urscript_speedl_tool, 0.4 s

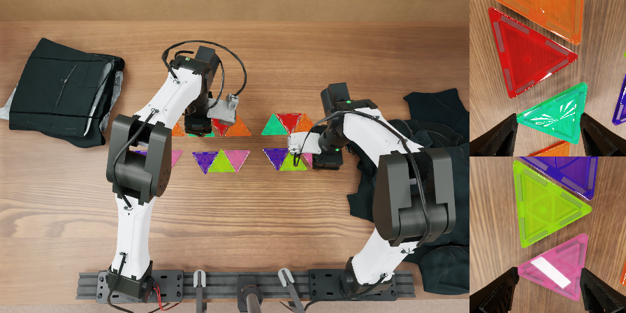R 217 874 293, -12 99 -4, 0 4 100, 62. L -91 875 391, -1 100 -4, 0 -4 -100, 62. Camera 899, 0 95 32, 100 0 0

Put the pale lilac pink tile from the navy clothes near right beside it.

speedl(in_tool([-0.002, 0.000, 0.018, -0.01, 0.01, 0.00]), a=5) # right
rq_move(100) # right
speedl(in_tool([0.001, -0.001, 0.022, 0.01, -0.01, -0.01]), a=5) # left
rq_move(99) # left
